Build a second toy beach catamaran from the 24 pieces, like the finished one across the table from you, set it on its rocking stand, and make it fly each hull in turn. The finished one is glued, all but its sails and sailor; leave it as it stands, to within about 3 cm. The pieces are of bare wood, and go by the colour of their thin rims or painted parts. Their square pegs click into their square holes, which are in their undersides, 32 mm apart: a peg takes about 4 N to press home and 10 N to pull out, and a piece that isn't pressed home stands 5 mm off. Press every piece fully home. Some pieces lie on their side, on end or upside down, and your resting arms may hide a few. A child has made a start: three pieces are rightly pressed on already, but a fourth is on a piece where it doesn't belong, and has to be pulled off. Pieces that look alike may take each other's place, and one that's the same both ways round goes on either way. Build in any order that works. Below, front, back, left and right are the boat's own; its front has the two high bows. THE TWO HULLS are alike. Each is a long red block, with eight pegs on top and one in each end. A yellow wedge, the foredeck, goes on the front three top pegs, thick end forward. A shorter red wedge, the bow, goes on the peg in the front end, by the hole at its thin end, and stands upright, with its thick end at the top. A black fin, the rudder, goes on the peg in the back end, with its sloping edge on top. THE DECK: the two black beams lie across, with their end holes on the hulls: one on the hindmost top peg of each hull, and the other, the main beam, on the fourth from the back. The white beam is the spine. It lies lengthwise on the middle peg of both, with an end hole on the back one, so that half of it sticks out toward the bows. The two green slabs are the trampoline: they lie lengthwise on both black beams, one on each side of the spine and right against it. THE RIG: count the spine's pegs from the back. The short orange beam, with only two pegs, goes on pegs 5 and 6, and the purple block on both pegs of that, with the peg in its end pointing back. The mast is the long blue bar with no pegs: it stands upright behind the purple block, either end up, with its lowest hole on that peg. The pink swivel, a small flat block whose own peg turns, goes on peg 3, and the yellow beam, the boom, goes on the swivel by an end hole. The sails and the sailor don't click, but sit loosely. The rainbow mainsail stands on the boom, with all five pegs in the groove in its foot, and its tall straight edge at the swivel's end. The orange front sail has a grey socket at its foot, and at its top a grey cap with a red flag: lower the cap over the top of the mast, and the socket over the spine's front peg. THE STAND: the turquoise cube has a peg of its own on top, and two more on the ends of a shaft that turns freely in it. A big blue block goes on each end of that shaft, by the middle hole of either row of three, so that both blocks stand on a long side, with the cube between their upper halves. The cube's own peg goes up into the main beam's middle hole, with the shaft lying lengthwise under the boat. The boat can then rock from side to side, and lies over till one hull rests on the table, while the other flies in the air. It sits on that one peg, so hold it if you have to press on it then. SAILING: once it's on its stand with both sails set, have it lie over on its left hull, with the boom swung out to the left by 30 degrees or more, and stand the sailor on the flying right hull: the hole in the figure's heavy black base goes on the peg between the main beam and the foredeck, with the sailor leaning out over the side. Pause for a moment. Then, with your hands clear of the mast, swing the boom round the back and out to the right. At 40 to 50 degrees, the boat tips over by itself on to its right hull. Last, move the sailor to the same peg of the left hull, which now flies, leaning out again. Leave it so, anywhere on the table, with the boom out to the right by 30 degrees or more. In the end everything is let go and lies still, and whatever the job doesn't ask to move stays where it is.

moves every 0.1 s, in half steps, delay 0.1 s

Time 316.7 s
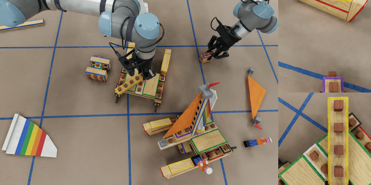C566 R511680352502600499441503580032 L598696395453586483468501595032

R502502504
R502502504
R502502504
hold
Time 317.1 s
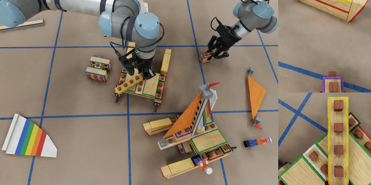C566 R511680353502600499441503581032 L598696395453586483468501595032

hold
hold
hold
hold
R500498498500500500523
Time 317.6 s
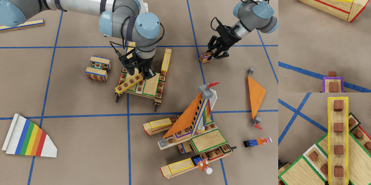C566 R511680353502600499441502581032 L598696395453586483468501595032

R500498498500500500523
R500498498500500500523
R500498498500500500523
R500482498500500500516
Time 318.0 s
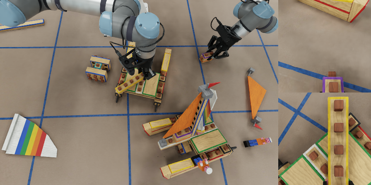C566 R511680353502600499441502581052 L598696395453586483468501595032

R500464498
R492448504500496500500
R486436509500492500500
R452442532502476500500
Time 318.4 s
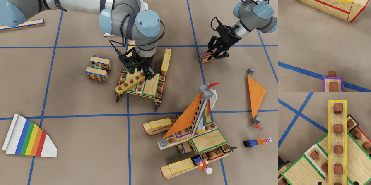C566 R511676353502600499440502580054 L598696395453586483468501595032

R421454550504460502500
R376476578506438504500
R343494598508420506500
R320508617510406506500
